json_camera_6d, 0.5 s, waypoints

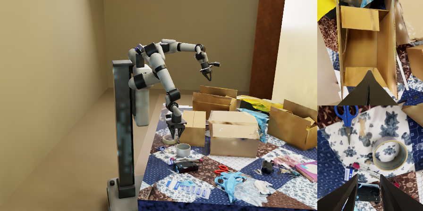R 99 174 1723, 0 94 34, 93 -13 34, 35. L 371 -188 2193, 35 92 17, -42 32 -85, 0. Base. Camera 878, 0 -94 -34
{"right": {"position": [0.099, 0.174, 1.723], "rotation": [-0.366, -0.321, 0.873, 0.931, -0.125, 0.344], "gripper": 0.035}, "left": {"position": [0.371, -0.188, 2.193], "rotation": [0.840, -0.222, -0.494, -0.418, 0.315, -0.852], "gripper": 0.000}, "base": [0.000, 0.000, 0.000]}

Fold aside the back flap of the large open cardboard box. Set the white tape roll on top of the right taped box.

{"right": {"position": [0.100, 0.173, 1.723], "rotation": [-0.365, -0.321, 0.874, 0.931, -0.118, 0.346], "gripper": 0.036}, "left": {"position": [0.371, -0.189, 2.193], "rotation": [0.839, -0.211, -0.502, -0.426, 0.319, -0.847], "gripper": 0.000}, "base": [0.008, 0.002, 0.004]}
